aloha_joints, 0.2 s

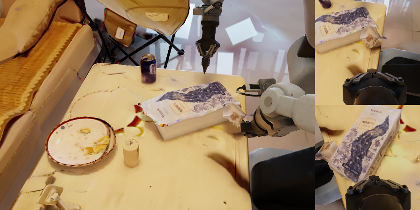R joints -56 33 -7 85 10 -21 -58, 303 -290 117, -1 44 -90, 90 -38 -20, 0. L joints 87 -46 9 -115 11 30 26, 139 50 130, 12 -51 -85, -97 -25 2, 0. Camera 252 815 851, 16 -75 -64, -98 -21 0
[1.511, -0.801, 0.150, -2.006, 0.201, 0.531, 0.456, 0.00, -0.981, 0.569, -0.130, 1.477, 0.174, -0.375, -1.015, 0.00]

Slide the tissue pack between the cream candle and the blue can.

[1.511, -0.800, 0.150, -2.006, 0.201, 0.530, 0.456, 0.00, -0.981, 0.569, -0.130, 1.476, 0.174, -0.374, -1.015, 0.00]
